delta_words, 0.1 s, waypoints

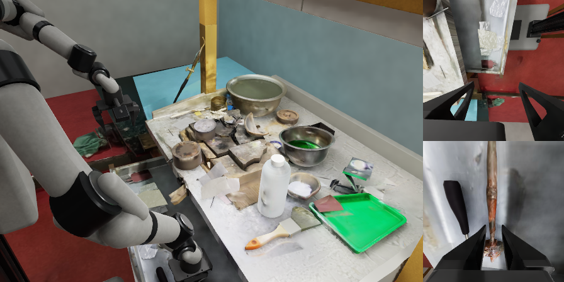R -62 820 496, -9 100 2, 89 7 45, 30. L -301 550 876, 1 100 -1, -89 0 -46, 89. Camera 839, 0 57 82, 100 0 0

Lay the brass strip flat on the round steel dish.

R left 1 up 6 near 1 tipnear 1 close 1
